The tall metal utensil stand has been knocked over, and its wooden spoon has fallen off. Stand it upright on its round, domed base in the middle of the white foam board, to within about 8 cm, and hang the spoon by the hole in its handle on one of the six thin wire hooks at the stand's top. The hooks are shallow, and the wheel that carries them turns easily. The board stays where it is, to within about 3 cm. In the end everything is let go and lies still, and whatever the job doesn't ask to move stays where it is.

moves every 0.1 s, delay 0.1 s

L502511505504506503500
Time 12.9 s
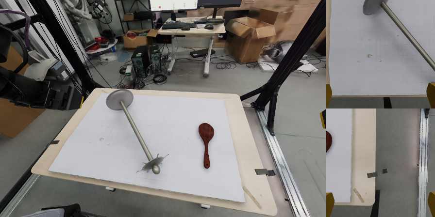C547 R596568290505590544599502486093 L423565319509588547599499483093

L505521509508511507500
L507527513513516510500
L508520518519520512500
L507513523523521513495
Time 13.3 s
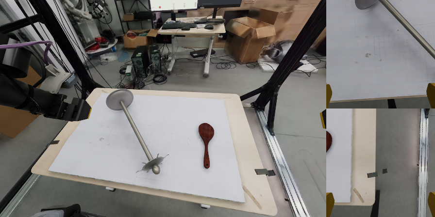C547 R596568290505590544599502486093 L424578319510588547596504472093

L507512526524522513495
L508511527524523513495
L509511527524523513500
L511508526524524513500
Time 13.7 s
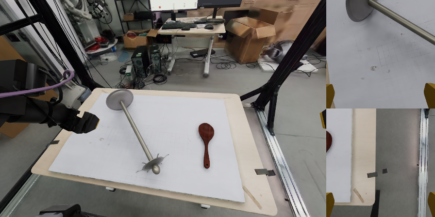C547 R596568290505590544599502486093 L425588323510582557588520456087

L513506526524525513500
L514504525525525512500
L515503524525525512500
L515501523525526512495
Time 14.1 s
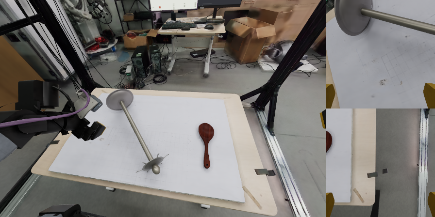C547 R596568290505590544599502486093 L427598327514575565574536443087

L515499523525526512495
L514498523525526511500
L514499522525525511500
L512500522524525511500
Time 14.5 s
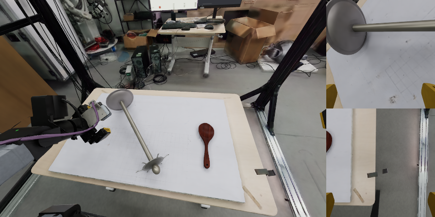C547 R596568290505590544599502486093 L431605332524564573552555434082

L511502521523524512500
L511501520523524512495
L511500518524525512495
L511499517524525512500
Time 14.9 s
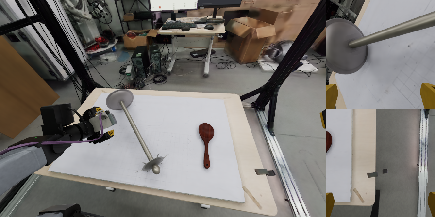C547 R596568290505590544599502486093 L433611336533557575531569434078

L511499516524525512500
L512498515524525512500
L511498514523525512500
L511497513523525512495
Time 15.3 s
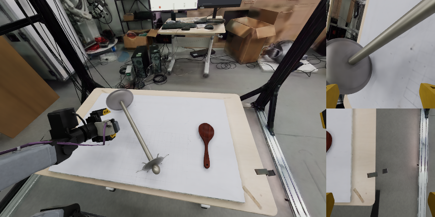C547 R596568290505590544599502486093 L435615339543551575512579440078

L510497511522524511495
L509495507518519508500
L508495505517517507500
L508495505516517507500
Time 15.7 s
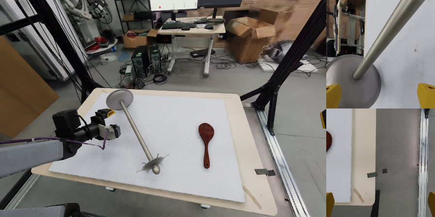C547 R596568290505590544599502486093 L437617342552544573494587451073

L507498504515517507500
L507499504514517508500
L507496505516517508500
L506494507516517508500
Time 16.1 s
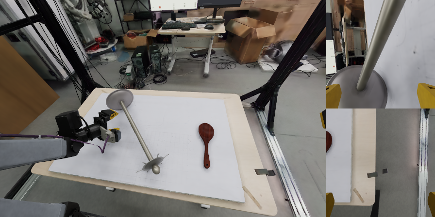C547 R596568290505590544599502486093 L439620341558542569482590460073

L504491508513513505500
L502488508511509503500
L502487506508506501500
L501489505506504500500
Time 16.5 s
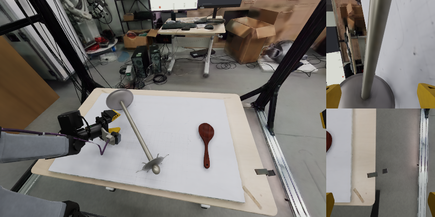C547 R596568290505590544599502486093 L440620342562540567474592469073

L500490505505503499500
L500490505504503499500
L500492505504502499500
L500495503
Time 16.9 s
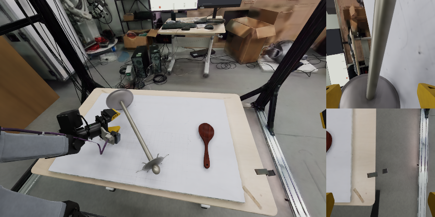C547 R596568290505590544599502486093 L440618343564538567474593473073

hold
hold
hold
hold
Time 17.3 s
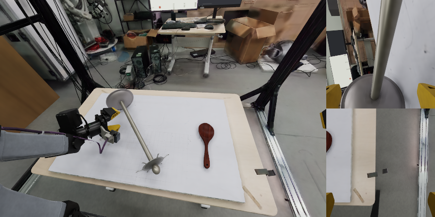C547 R596568290505590544599502486093 L440618344565536567474593474073

hold
L510505507502501503488
L518508512504502505488
L518508513504502505493
L518505515505502506491
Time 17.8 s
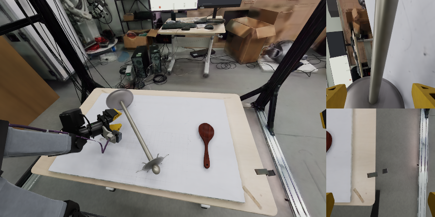C547 R596568290505590544599502486093 L444621345566537565472593475062

L514502516506500506491
L513502516506500506495
L513503513505499505500
L508502510504499504500
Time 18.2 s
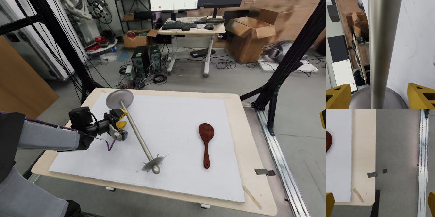C547 R596568290505590544599502486093 L448622349566537566468593480053

L507501509503499504491
L506501509503499503491
L508502509503499503500
L509503509502499503500
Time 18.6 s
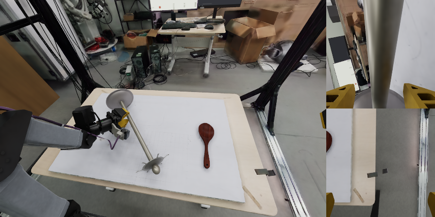C547 R596568290505590544599502486093 L449623351565537566467593482045

L510503509502499503500
L508501508502499502500
L505500505502498502500
L503500503
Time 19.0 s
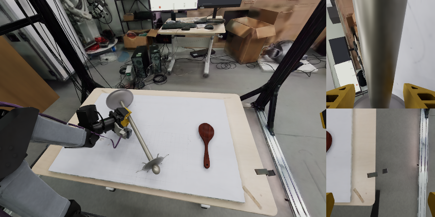C547 R596568290505590544599502486093 L450623353565536567466592483045

L503500503
L504501502
L504501501
L503501501
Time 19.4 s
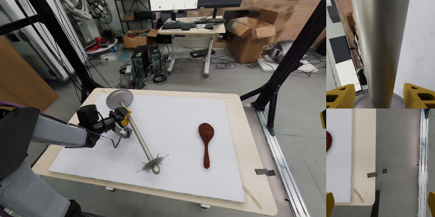C547 R596568290505590544599502486093 L451623353565536567465592484045

hold
hold
hold
L501501499499500500460
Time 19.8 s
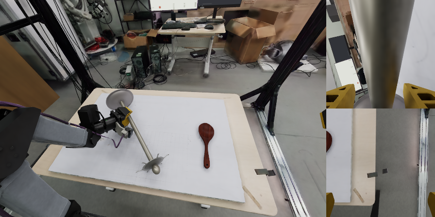C547 R596568290505590544599502486093 L451623353563537568464592484045

L501501499499501499460
L501501499499501499477
L501498499500501499482
L501498499500501499482
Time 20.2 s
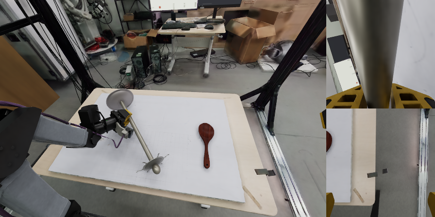C547 R596568290505590544599502486093 L451624353563538568464592483019

L501498499500501499482
L501498499
L501498499
L501498499
L501498499
L501498499
L501498499
L501498499
L501498499
L501498499
L501498499
L502498499
L502499499
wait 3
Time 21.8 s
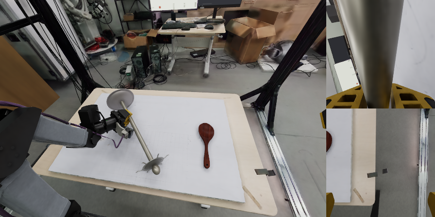C547 R596568290505590544599502486093 L451624353564537567464592483019

hold
R491511503500492500500 L500485500
R482522506500484500500 L501471500
R475530509501477500500 L503459499497497496490
R469525513504473500500 L504449501496495492490
R468519515507471499500 L506446505496492488490
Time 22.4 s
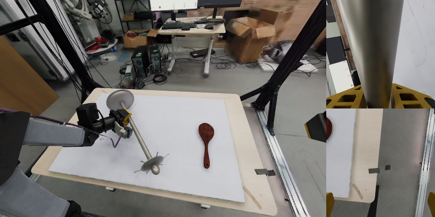C547 R591579290498593538600502501093 L452619350565541564469591473019

R468517516508470499500 L507446507497490485490
R467517516507470500500 L508450507496488483490
R467517515507470501500 L507453508495486482490
R467516515507470501500 L506454508495485482490
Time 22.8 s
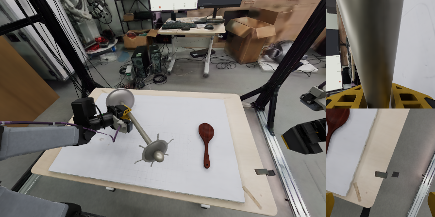C547 R583587294488592538596502527093 L456611348567539563488590458019

R467518515505469501500 L505454509496484482490
R467518515504469502500 L505454509497483482490
R467521515503469502500 L505455509497482482490
R467522513503470502500 L505458508497482482490
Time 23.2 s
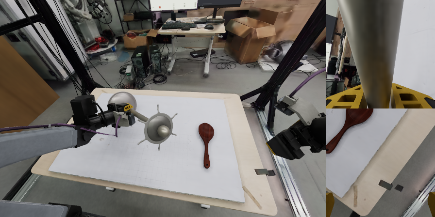C547 R575594297478591534585500553093 L460605347566536565510582444019

R467520512503469502500 L505460508497482482490
R467518512503469503500 L504463507497481482490
R468518511502469503500 L503465506497481482490
R467518510502470503500 L502466506497481481490
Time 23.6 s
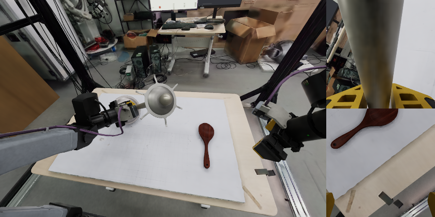C547 R567601301470591527567500574093 L464601346565535568531569434019

R467516509502470503500 L501468506497480481490
R468514509502470503500 L501470506497480481490
R469512509502469504500 L500470506497480481490
R470509511503469504500 L499470506498480480490
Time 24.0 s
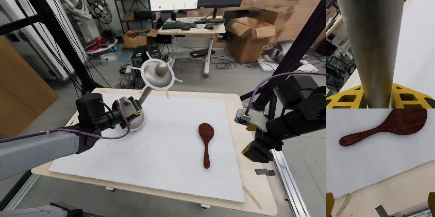C547 R559608303464592516545502589093 L468601344562536570551550430019

R469507510503469504500 L498470507498479480490
R469507508502470504500 L498471507499479480490
R470507506501470504500 L497470508499479479490
R471508504500470504500 L495470509500479479490
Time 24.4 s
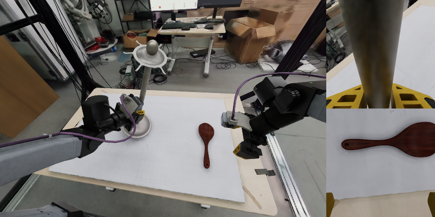C547 R552613308461592508518499598093 L471603342558538572567527431019

R473509501498470504500 L494469511501479479490
R474509497497470504500 L493468511503480481490
R474509495496470504500 L493467512504481482490
R475509492495470503500 L492467512506483484490
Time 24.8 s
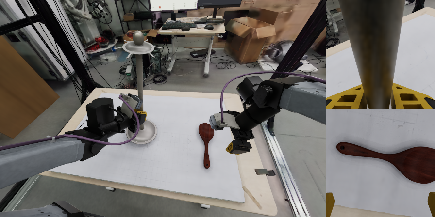C547 R545617312461592499487496599093 L472604341554540574580503440019

R476509491494470503500 L491466513508485487490
R482506489494478503500 L491466513511487491490
R486505487493480503500 L492465513513490494490
R488505486493481502500 L493465512515491497490
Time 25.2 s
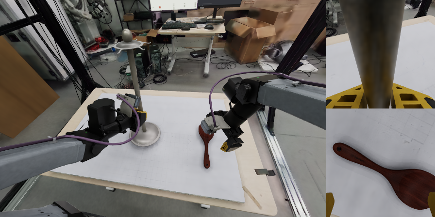C547 R541620313462592491468496595093 L471605341552540575583494445019

R487505489493481502500 L493465512516492498490
R489504487492485502500 L493465512516493499490
R491504485492486501500 L493465512516493499490
R492504485492487501500 L494465511516494499490
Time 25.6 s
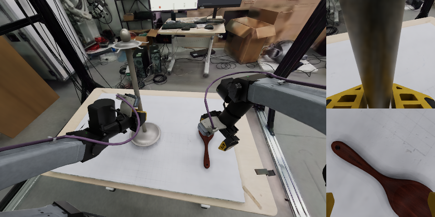C547 R538622315464592486454495589093 L471604342551540576584494447019

R491505486492486501500 L495467511515495499490
R491506486492485500500 L497473510513496499490
R493505485491487500500 L498480508510498499490
R497503485492491499500 L500487505507499499490
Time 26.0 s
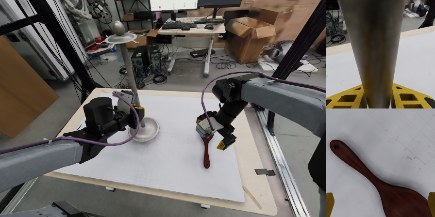C547 R535624315465592482444495582093 L469598344547532582587499450019

R499501484492494499500 L501491503505500499490
R500500484492496499500 L501495502
R499500484491497499500
R499500485491498499500 L501502499
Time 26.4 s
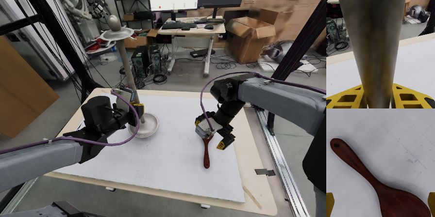C547 R535624315466592481442495581093 L470595345547528584587500451019

R499500486492498499500 L501504499
R500500487493499500500 L501504499
R500499491495499500500 L500503499
R500499495 L500503500
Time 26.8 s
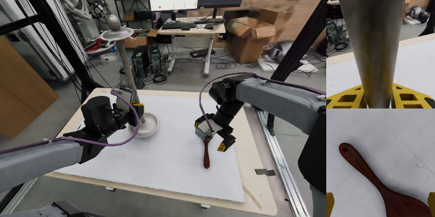C547 R536624312467591474440501580093 L470595345548528583587501450019

R499499498 L500503500
L500503500
L500503500
L500503500
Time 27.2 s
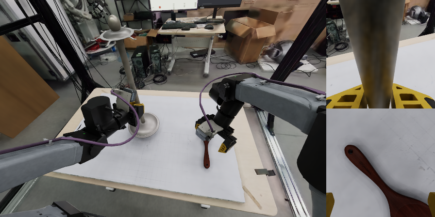C547 R536624311468591473440502580093 L470595345548528583587500450019

L500502500
L500502500
R498513498 L500502500
R497526495 L500502500
R497537494 L500502500
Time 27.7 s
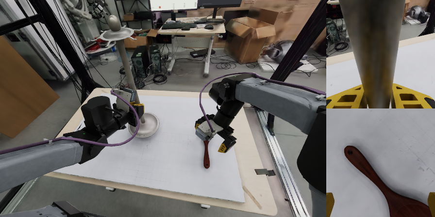C547 R535627309467590471440504580093 L470595345548528583587500450019

R497540497
R497535504504501501500
R497532506505502501500
R493522506504501501500
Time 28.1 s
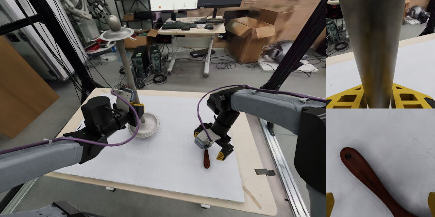C547 R535636308468590471439504579093 L470595345548528583587500450019

R489514506504501501500
R483509507503500501500
R480506508502499500500
R479505512502499500480
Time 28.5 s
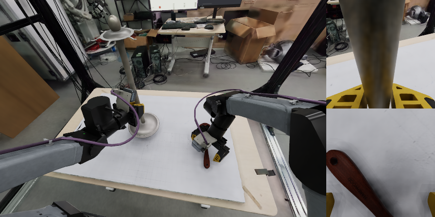C547 R531639308468590471437502577093 L470595345548528583587500450019

R480502514502499500480
R487501510501500500489
R491500507499501499482
R494501504498501499483
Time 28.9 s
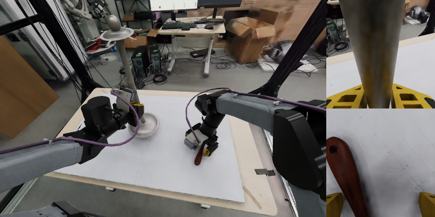C547 R525639313468591473434499575065 L470595345548528583587500450019

R494501505498501499491
R495501503
R495500502498501499483
R495500503498501499483
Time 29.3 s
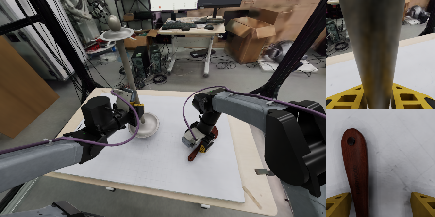C547 R523639315468591472433499574045 L470596345548528583587500450019

R494500504498501499491
R496501502
R499501499
R501501497498502499500
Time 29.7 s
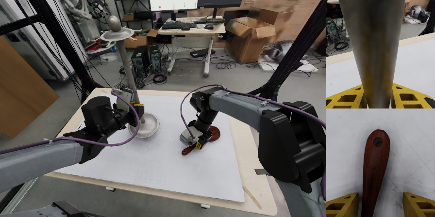C547 R521639316469591472432499573041 L470596345547528583587500450019

R501501498
R501501498
R501501498
R501501498
R501501499
hold
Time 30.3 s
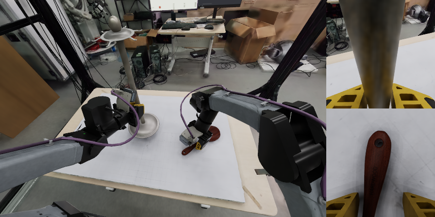C547 R521639316469591472433500574041 L470596345547528583587500450019

R501501498
R501501498
R501501498
hold
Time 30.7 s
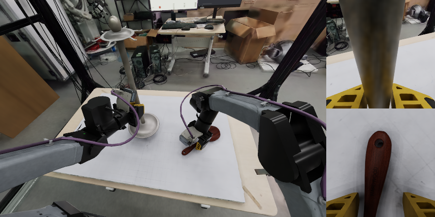C547 R522640316469590471433501575041 L470596345547528583587500450019

hold
hold
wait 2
R502500501501503500494
R505501500501506500494
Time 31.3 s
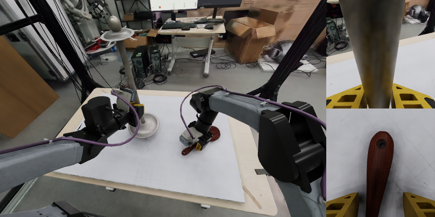C547 R522640315468590471434501575038 L470596345547528583587500450019

R508501500501509499492
R511502500501510498495
R509502502501508498500
R509502503501506498500
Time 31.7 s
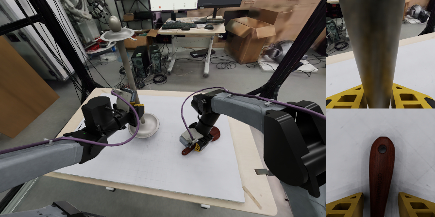C547 R521640314465589472439501579031 L470596345547528583587500450019

R509502505501503497500
R509502505502502497500
R509502504502502497500
R509502504502502497500
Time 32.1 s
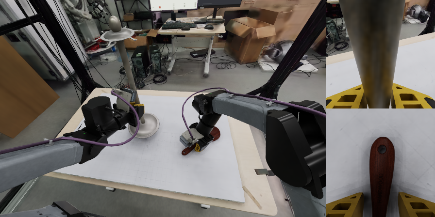C547 R521640314464589473440501580031 L470596345547528583587500450019

R508502504502502497500
R508502504502501497500
R508502504502501497469
R508502504502500497469
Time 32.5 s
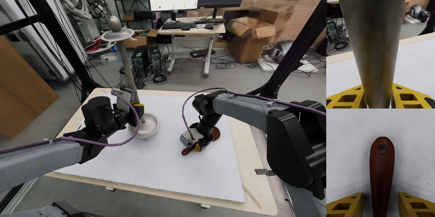C547 R522640314464589473441501581017 L470596345547528583587500450019

R506502504502500497484
R506502504502500497484
R506502504502500497484
R505501504
R505501503
R505501503
R504501503
R504501503
R504501503
R504501503
R504501503
R502487504 L503506500500499500490
R499472506 L506511499500497500490
R496460507501504504490 L507516499500496500490
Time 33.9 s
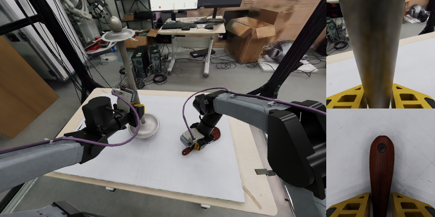C547 R524639315467591474442502581017 L472599344548531582587501450019

R490451506501509513490 L504516500501494499490
R485446501499513520490 L498512503503494498490
R480437499499514526490 L495508505504494497490
R474433500500515530490 L495503505506495497490
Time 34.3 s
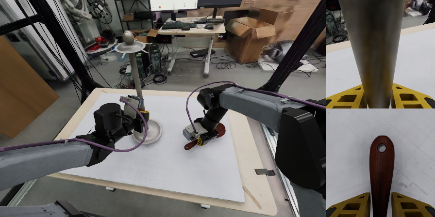C547 R525631316459589478451499587017 L473607343545534582588500452019

R471433502501515532490 L496501504506496497490
R470434504501515532490 L497503503505497497490
R470433507502514533490 L497505502503498498490
R470431508503514533490 L497504501502498499490
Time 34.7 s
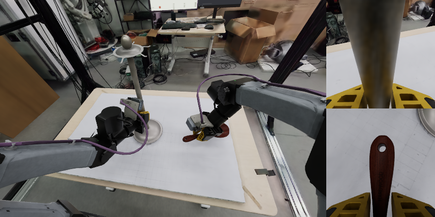C547 R522618316440578486468492594017 L473607344545529584588500453019

R471429508504514534490 L496504500
R472428508504513533490 L496503499
R473428508505513533490 L496503499
R474430509506511531490 L496503499
